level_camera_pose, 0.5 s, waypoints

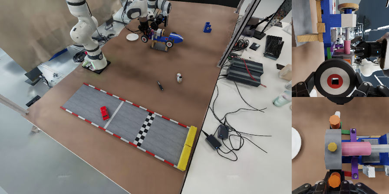R -13 729 1227, 10 97 24, 93 0 -38, 23. L 70 739 1403, -48 1 -88, 0 -100 -1, 76. Camera 869, -1 83 56, 100 2 0
R497682557510597524593500462023 L517685601452501412500400499076

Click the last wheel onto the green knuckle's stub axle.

R497682557510597524593500462000 L515690596452501412501400498037
